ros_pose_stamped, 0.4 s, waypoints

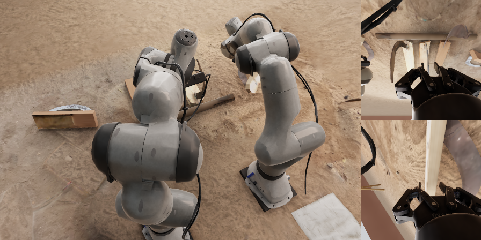R 545 -591 53, -43 -46 -78, 64 45 -62, 62. L 480 -31 289, 32 -2 -95, 4 100 -1, 38. Camera -182 255 1132, 47 -22 -86, -42 -91 0
right_pose: {position: {x: 0.5450, y: -0.5912, z: 0.0531}, orientation: {x: -0.417, y: -0.846, z: 0.318, w: 0.097}}
right_gripper: {position: 0.0622}
left_pose: {position: {x: 0.4804, y: -0.0308, z: 0.2885}, orientation: {x: 0.019, y: 0.987, z: -0.008, w: 0.162}}
left_gripper: {position: 0.0380}

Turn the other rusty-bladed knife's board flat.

right_pose: {position: {x: 0.5433, y: -0.5915, z: 0.0509}, orientation: {x: -0.417, y: -0.846, z: 0.319, w: 0.097}}
right_gripper: {position: 0.0033}
left_pose: {position: {x: 0.4696, y: -0.0304, z: 0.3166}, orientation: {x: 0.020, y: 0.987, z: -0.008, w: 0.158}}
left_gripper: {position: 0.0379}
